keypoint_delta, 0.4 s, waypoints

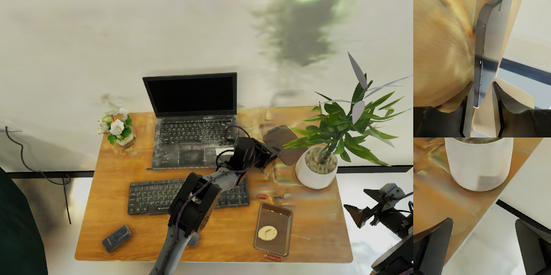R 404 944 307, -54 24 80, 83 0 56, 83. L 176 1000 512, 67 43 60, 31 -90 30, 24. Camera 1019, -7 86 51, 100 8 0

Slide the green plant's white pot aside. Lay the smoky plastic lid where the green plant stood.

R500498500497503499505504503 L480457479503499498499506496
